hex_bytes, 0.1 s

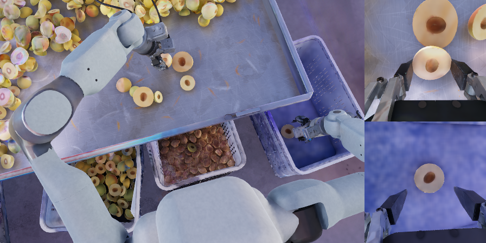R 530 1338 340, -15 97 17, -34 -21 91, 79. L -62 990 513, 31 94 16, 22 10 -97, 55. Camera 1438, 0 96 27, 100 0 0

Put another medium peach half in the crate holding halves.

7E08077B98007EA7FF34F82A7EA7BD80A80A8027CD
